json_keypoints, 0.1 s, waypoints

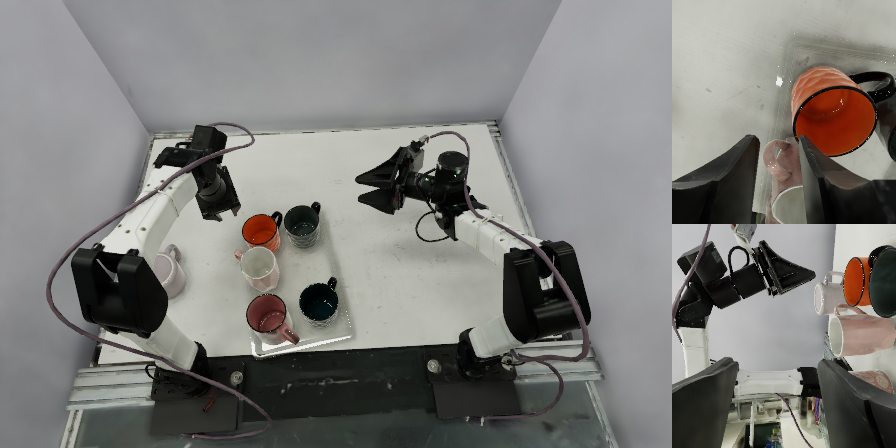R 342 -85 251, 41 91 -11, -3 -10 -99, 57. L 352 241 165, 35 10 -93, 34 -94 3, 29. Camera -139 -7 919, 51 -2 -86, -5 -100 -1
{"right": {"points": [292.5, -193.5, 263.4, 342.7, -80.7, 289.1, 340.7, -88.8, 212.2]}, "left": {"points": [310.0, 228.3, 276.1, 360.9, 217.9, 165.2, 344.1, 263.7, 163.9]}}

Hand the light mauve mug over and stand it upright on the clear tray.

{"right": {"points": [292.2, -194.1, 263.1, 342.0, -81.2, 288.6, 340.3, -89.5, 211.9]}, "left": {"points": [307.6, 262.1, 267.4, 337.4, 243.7, 149.4, 326.8, 297.8, 151.1]}}
